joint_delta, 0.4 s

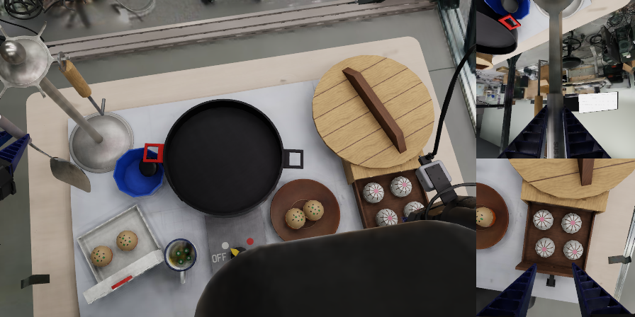R joints 8 -89 35 -135 -31 46 -36, 199 -337 141, 31 6 -95, 19 -98 0, 52. L joints -34 111 -67 -114 42 -17 -132, 407 335 328, 66 -43 -62, 54 84 -1, 22. Camera 140 26 967, 26 -4 -96, -16 -99 0

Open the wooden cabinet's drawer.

R500500500500500500500501 L495476504520484504486478
